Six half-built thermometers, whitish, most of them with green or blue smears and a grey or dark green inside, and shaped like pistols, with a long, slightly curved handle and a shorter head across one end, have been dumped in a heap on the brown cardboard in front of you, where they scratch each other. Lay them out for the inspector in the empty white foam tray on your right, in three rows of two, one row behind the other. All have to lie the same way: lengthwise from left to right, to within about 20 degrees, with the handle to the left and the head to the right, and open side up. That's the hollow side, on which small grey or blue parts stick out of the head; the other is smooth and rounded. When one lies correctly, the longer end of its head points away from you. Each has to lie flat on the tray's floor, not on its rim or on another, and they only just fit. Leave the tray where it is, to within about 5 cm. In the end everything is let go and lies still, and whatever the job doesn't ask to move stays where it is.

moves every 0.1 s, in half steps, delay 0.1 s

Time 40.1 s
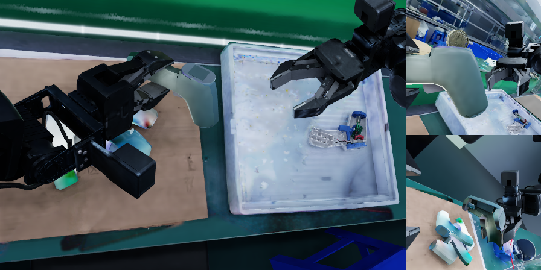C567 R577627298419527448464547581061e655601250 L532626302579519558513587453042e427570231

R440478507481500533500 L531482522530522497490e519506549
R446480506482498531500e464516520 L531484518529520500490
R464486504490498521500e483500518 L519492514518512500490
R489498505 L519490514516512499490
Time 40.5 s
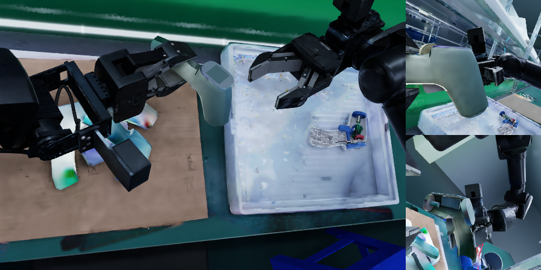C567 R567623299416505446455548575061e649606252 L538623305586508550510594468042e430571239

L521488514520514498490
L521488514520514500490
Re514486507 L510496510510508500490
Re516484509 L508496508508506500490
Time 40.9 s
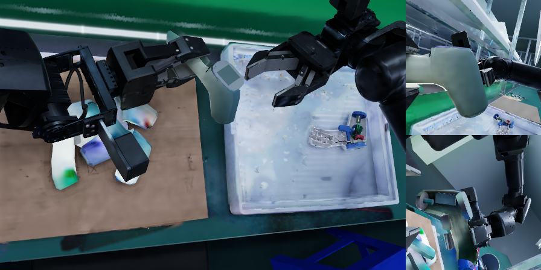C567 R566623299416503446454547575061e648605254 L542620307591501542508597479042e433572244

R504504501 L510496508510506500490
L512492508510506500490
L510496508508506500490
L508496507508506498490
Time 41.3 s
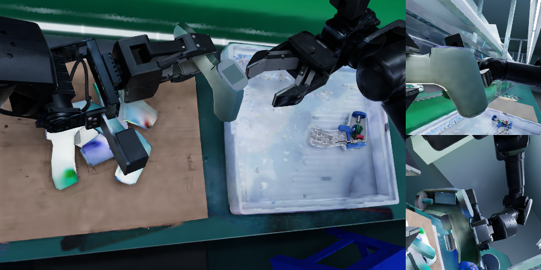C567 R566623299416503446454547575061e650603255 L544619308593498537508599486042e435573246

Re514484507 L508496507508504498490
Re514484509 L508496507506504501490
L508498507504504501490
L503498505
